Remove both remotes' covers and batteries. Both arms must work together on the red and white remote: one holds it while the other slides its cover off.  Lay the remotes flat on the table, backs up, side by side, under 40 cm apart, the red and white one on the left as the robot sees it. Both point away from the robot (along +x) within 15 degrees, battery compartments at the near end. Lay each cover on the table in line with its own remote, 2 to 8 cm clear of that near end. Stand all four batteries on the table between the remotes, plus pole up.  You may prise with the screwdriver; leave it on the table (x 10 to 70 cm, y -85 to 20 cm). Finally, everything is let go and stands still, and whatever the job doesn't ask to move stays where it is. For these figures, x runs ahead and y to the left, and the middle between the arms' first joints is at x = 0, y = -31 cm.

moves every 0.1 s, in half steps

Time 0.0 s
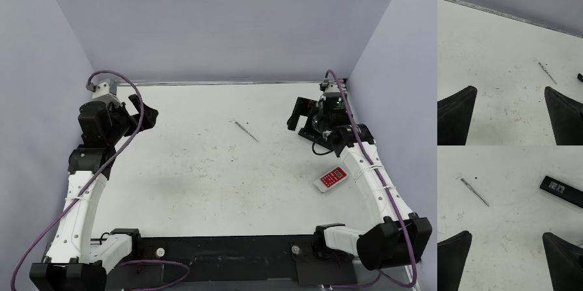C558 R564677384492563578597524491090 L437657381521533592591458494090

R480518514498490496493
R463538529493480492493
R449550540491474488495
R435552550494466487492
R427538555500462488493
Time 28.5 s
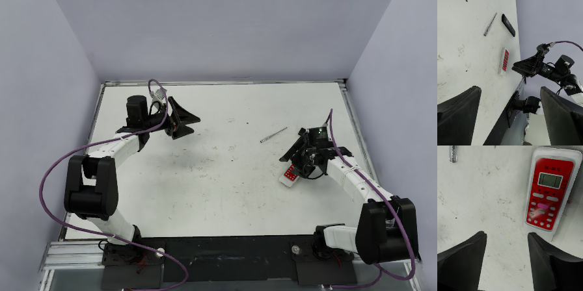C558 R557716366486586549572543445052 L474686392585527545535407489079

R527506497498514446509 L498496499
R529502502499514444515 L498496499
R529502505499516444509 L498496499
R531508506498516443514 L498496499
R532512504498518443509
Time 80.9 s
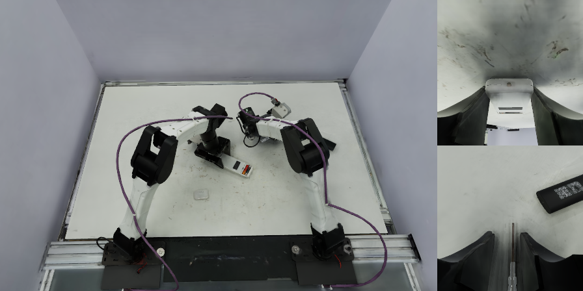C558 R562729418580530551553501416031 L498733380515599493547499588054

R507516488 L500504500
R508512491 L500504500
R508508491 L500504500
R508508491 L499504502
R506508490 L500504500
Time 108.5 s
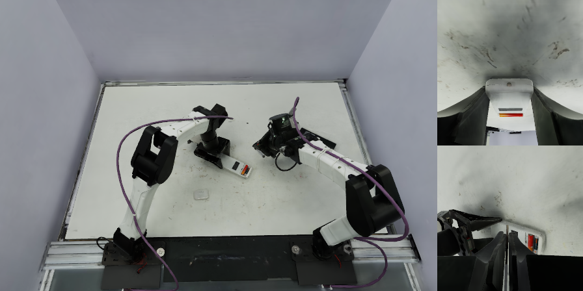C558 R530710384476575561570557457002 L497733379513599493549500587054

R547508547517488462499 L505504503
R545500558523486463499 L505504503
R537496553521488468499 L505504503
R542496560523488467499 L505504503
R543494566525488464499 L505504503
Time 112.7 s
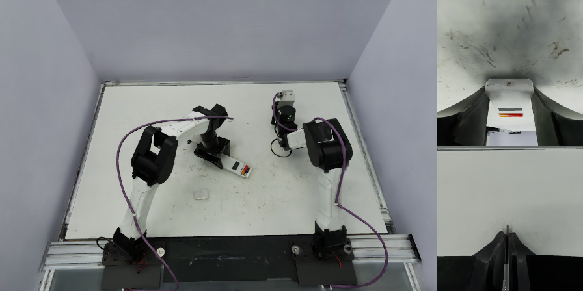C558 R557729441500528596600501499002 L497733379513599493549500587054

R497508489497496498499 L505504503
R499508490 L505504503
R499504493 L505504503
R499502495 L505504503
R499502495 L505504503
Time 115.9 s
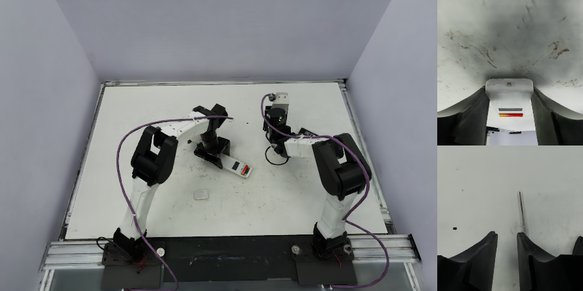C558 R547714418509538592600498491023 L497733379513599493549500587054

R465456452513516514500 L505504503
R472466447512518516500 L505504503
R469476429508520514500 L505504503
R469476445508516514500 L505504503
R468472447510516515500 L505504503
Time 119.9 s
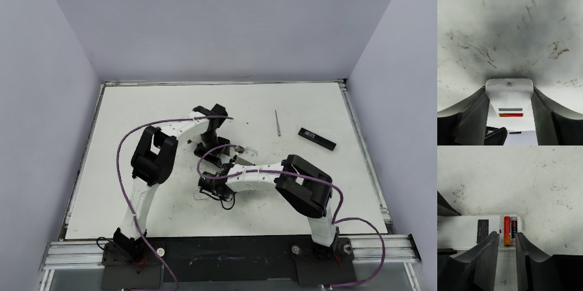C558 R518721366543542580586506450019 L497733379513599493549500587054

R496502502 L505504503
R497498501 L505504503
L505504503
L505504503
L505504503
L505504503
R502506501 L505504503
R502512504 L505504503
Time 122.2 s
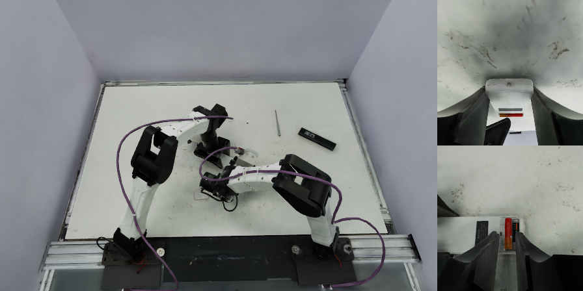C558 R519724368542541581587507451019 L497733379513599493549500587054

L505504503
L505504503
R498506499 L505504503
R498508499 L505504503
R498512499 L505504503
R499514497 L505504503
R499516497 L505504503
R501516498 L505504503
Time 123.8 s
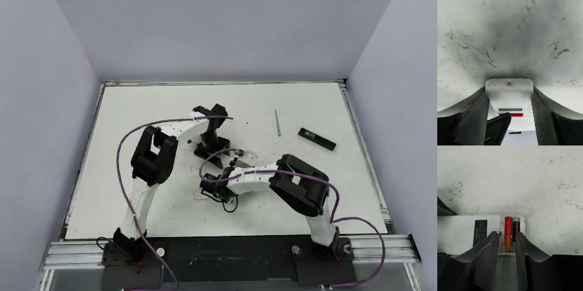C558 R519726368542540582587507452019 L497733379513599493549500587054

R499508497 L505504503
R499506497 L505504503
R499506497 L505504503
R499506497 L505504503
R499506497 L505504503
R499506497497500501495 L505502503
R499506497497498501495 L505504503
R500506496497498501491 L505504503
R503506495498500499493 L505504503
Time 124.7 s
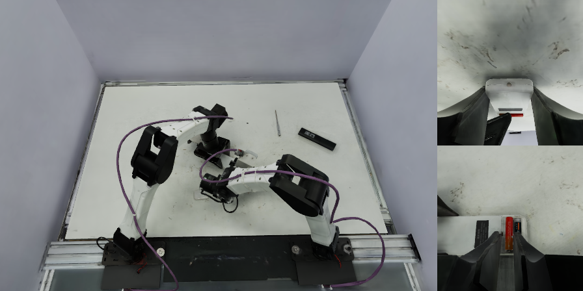C558 R518726368542539582587508452011 L497733379513599493548500587054

R503506495497500498493 L505502503
R499504497497500501495 L505504503
R501502498497500501495 L505502503
R501502498497500501495 L505502503
R499502497497500501505 L505504503
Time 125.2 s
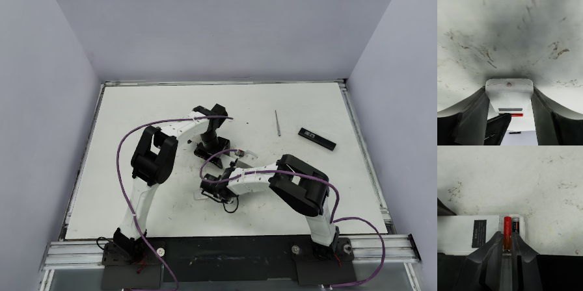C558 R519726368542539582587508452008 L497733379513599493548500588054

L505504503
L505504503
L505502503
L505504503
L505504503
L505502503
L505504503
L505502503
L505502503
L505504503
L505504503
L505504503
R498492499 L505502503
R498482499 L505504503
R498474499 L505504503
R498466499 L505504503
R498452499 L505504503
R500438500 L505504503
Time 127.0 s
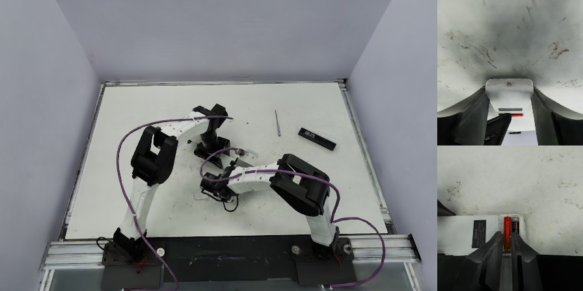C558 R519726368542542580587507451008 L497733379513599493548500588054

R500440500 L505502503
R500442500505498499500 L505504503
R499444502508498498500 L505504503
R495446504510498499500 L505504503
R494446506510498499500 L507504504
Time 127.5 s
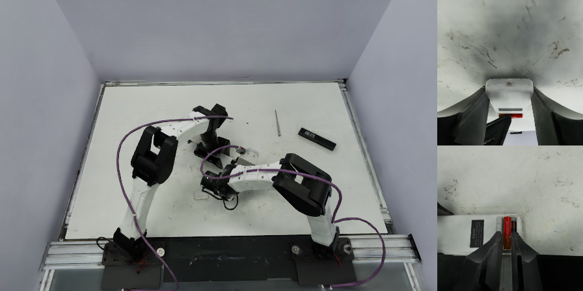C558 R519726367543545578586505450009 L497733379513599493549500587054

R494446506510496499500 L507504504
R494448506512496500500 L507504504
R491454511516498500500 L507502504
R490466513516498500500 L507504504
R494480515514498499500 L507502504
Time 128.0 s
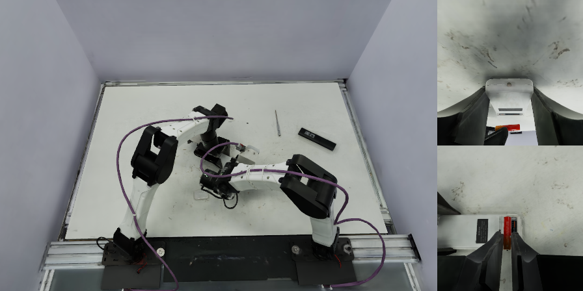C558 R519720366541545579587506451009 L497733379513599493549500587054

R501488514513500498500 L505504503
R501494510510500499500 L507504504
R502496508506500497500 L507504504
R501500505 L507504504
R501504503 L507504504
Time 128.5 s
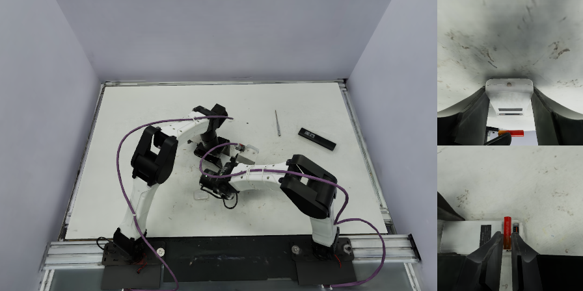C558 R519718368542541581587507452009 L497733379513599493549500587054

R502506501 L505504503
R503508499 L507504504
R504508498 L507504504
R504508498 L507504504
R504508498 L505504503
R504508498 L505504503
R504508498 L507504504
R507482499494502503500 L507504504
R510456503492504507500 L507502504
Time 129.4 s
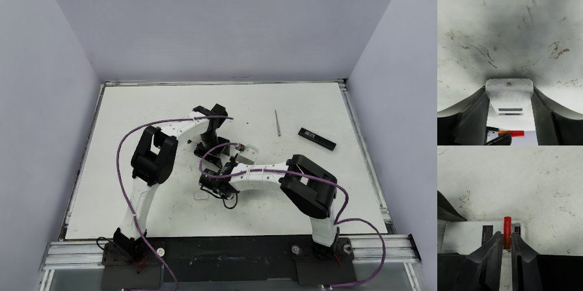C558 R518718368542540581587507452009 L497733379513599493549500587054

R516452512482510520500 L507504504
R515448518476516535500 L507504504
R516454525470520545500 L507504504
R512464523466520547500 L505504503
R506480517463516548500 L507502504
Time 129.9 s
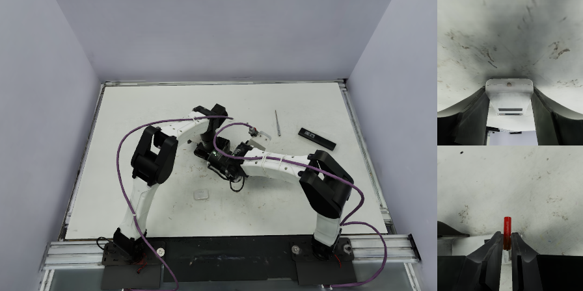C558 R524712373543556571579514441009 L497733379513599493549500587054

R502488513462516550500 L505504503
R500490512461514552500 L505504503
R497486514463514553500 L507504504
R494484515464514555500 L507504504
R492480514466514556500 L505504503
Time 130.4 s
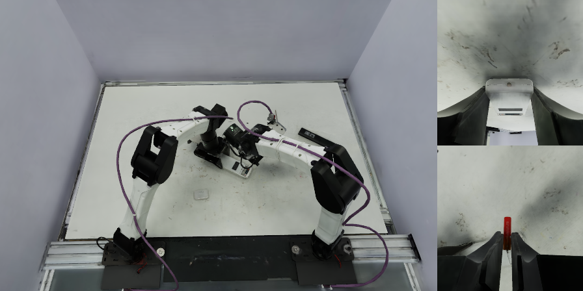C558 R529714378536578551566517427009 L497733379513599493549500587054

R490480513467514557500 L507504504
R488478514468514556500 L507504504
R487478515468514556500 L505504503
R486478517468514556500 L507504504
R487484515466514556500 L505504503
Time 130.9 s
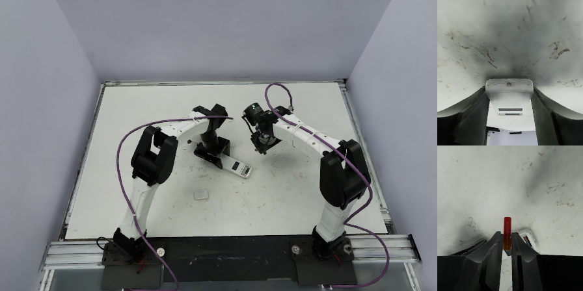C558 R533711382518593533551520416009 L497733379513599493549500587054

R488494514464514555500 L507504504
R487500511462514554500 L507502504
R484498512462514554500 L507504504
R483496513464514555500 L505504503
R484494516466514556500 L505504503
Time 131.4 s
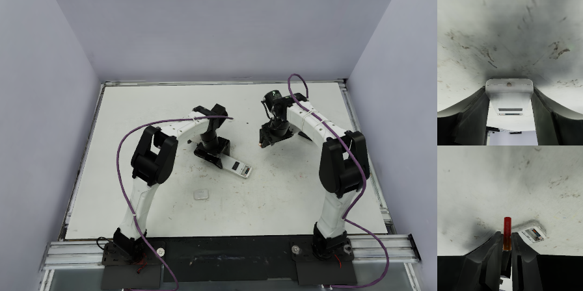C558 R537713387497599513535514407009 L497733379513599493549500587054

R485500514465514558500 L507504504
R487504515465516558500 L507504504
R486506517465516558500 L507504504
R485504519465516558500 L507502504
R479494513476512546500 L507502504
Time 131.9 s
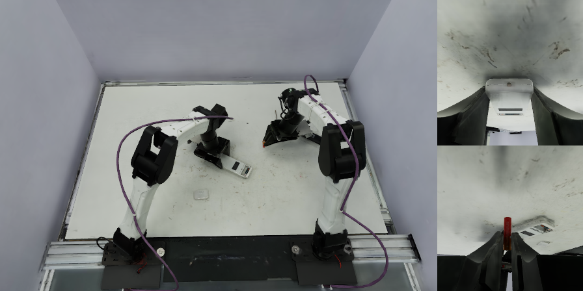C558 R541719391473596496521501402009 L497733379513599493549500587054

R475482507486506536500 L507504504
R472492500494502527500 L507504504
R470506499497500521500 L507504504
R476510502496500519500 L505504503
R478522499496500516500 L507504504
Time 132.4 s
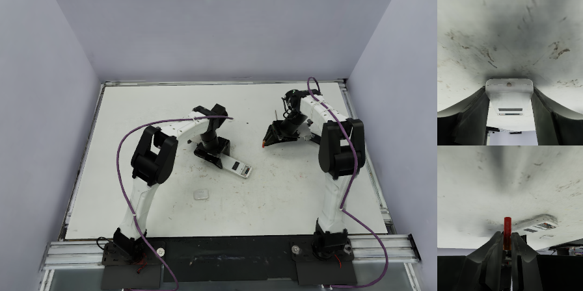C558 R540720392467594493519500402009 L497733379513599493549500587054

R478528499496500516500 L507504504
R479530497496502516500 L507504504
R479526497496502516500 L507504504
R479522500497502517500 L507504504
R478518502497502517500 L505502503
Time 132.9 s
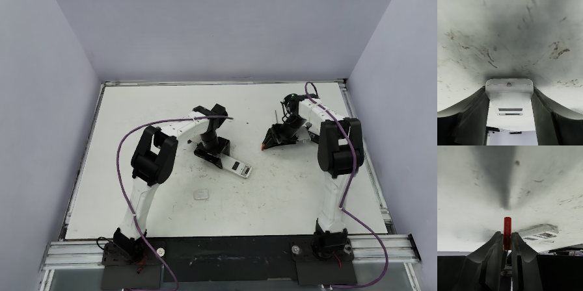C558 R540725391467594493519500402009 L497733379513599493549500587054

R478514502497502517500 L505504503
R479514500496502516500 L505504503
R480516498496502516500 L507504504
R480512498494502515500 L507504504
R481508496494502515500 L507504504
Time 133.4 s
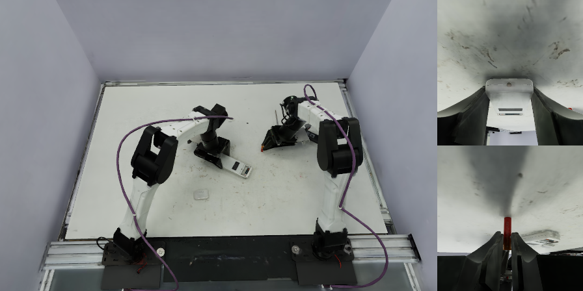C558 R540728391467594494519500402009 L497733379513599493549500587054

R480504498496502516500 L507502504
R483504497495502513500 L507504504
R483504497495502513500 L507504504
R483504497495502513500 L507504504
R484502496495502513500 L507502504
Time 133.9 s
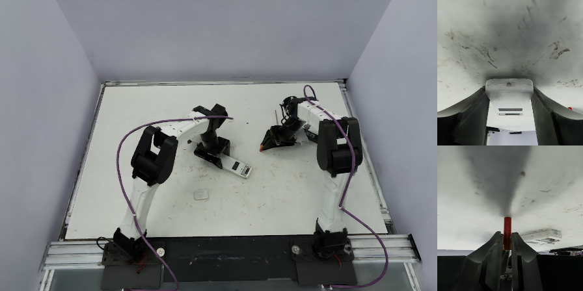C558 R539728392464593493519500402009 L497733379513599493549500587054

R489502496495502509500 L505504503
R493502496497500505500 L507504504
L507504504
L507502504
L507504504
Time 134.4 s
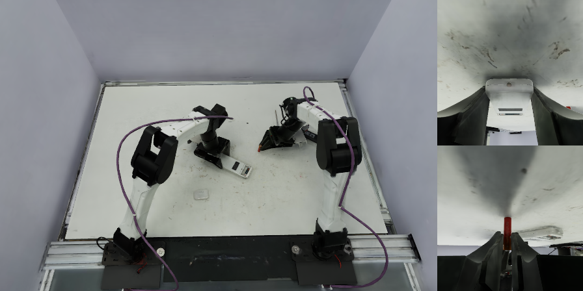C558 R537728391460591492519500402009 L497733379513599493549500587054

L507502504
L505504503
R503500499498500499516 L505504503
R503500499498500499516 L507504504
R503500499498500499513 L505504503
R502496501 L507504504
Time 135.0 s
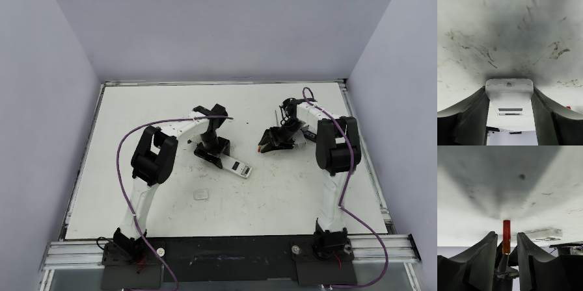C558 R537729391460591491519499402023 L497733379513599493549500587054

R501494503 L507504504
R501492503 L507502504
R501492503 L507502504
R502462504 L505504503
R502430504 L507504504
R500402500507498495500 L507504504
R496382500515494490500 L507502504
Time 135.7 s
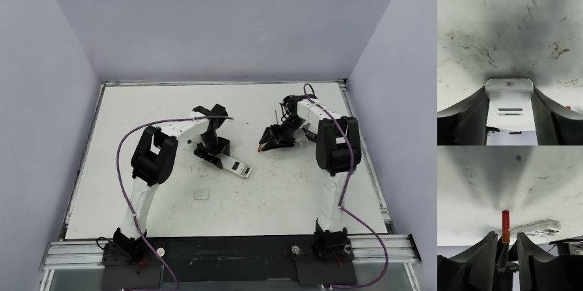C558 R538725391462592489519496402023 L497733379513599493549500587054

R491396488522486478500 L507502504
R482412478528480467500 L507502504
R476436473532474460500 L505504503
R477452471533474459500 L505502503
R488466472534474457500 L505504503
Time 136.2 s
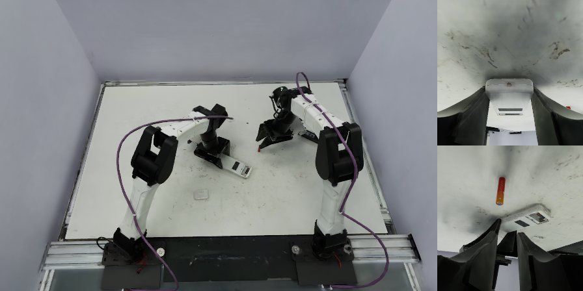C558 R533713387479598498532505405023 L497733379513599493549500587054

R495474472535476455500 L507504504
R498480471536476454500 L505504503
R495480476537474455500 L505504503
R494478483539474456500 L507504504
R495476488541474457500 L507504504
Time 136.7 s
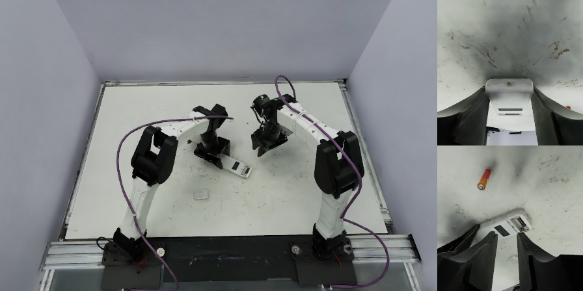C558 R531713378505599510550507413023 L497733379513599493549500587054

R497474489543474457500 L507502504
R497474489543474457500 L507504504
R496472491545474457500 L505504503
R495470493545474457500 L505504503
R495470493545476457500 L505504503
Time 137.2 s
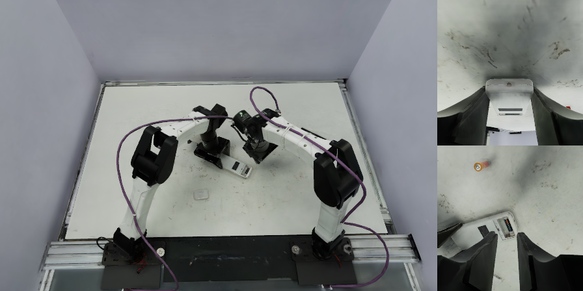C558 R528713371525592529567505426023 L497733379513599493549500587054

R494470494545476457500 L507504504
R493470496547478458500 L505504503
R492470498547478458500 L505504503
R488472500546480459500 L505504503
R488476500547482458500 L507504504
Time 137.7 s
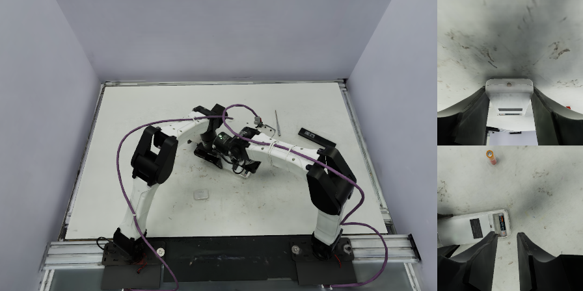C558 R524711367539577551580500440023 L497733379513599493549500587054

R489488499545482454500 L505504503
R490504497542482450500 L507502504
R491512495539482448495 L507504504
R491508495540480449495 L507502504
R497496501533486461492 L507504504
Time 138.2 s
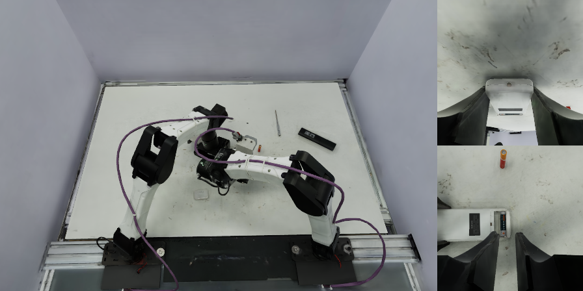C558 R519715364548555568586488450019 L497733379513599493549500587054

R501484507527490476495 L507504504
R505492512521496487500 L507502504
R504502514517498494500 L505504503
R503514511515498495500 L505502503
R504514509513496494500 L505504503
